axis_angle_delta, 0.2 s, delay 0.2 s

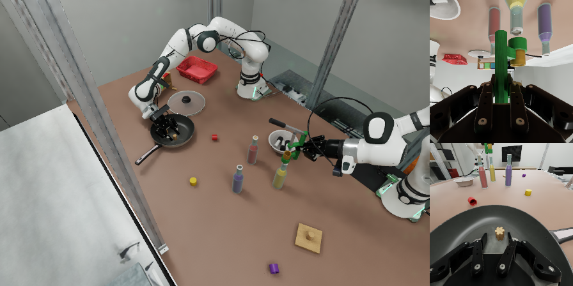R 612 -473 16, -24 79 -56, 96 28 -1, 56. L 331 122 292, 29 -83 -47, 94 33 -1, 21. Camera 1019 443 1100, -39 -52 -76, -80 61 0

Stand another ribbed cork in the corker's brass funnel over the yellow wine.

right position: 0.4 0.3 1.2; rotation: 0.65 -0.44 -0.62 1.2; gripper: 5.6
left position: -0.2 0.1 -0.4; rotation: 0.70 0.71 0.05 0.5; gripper: 0.0
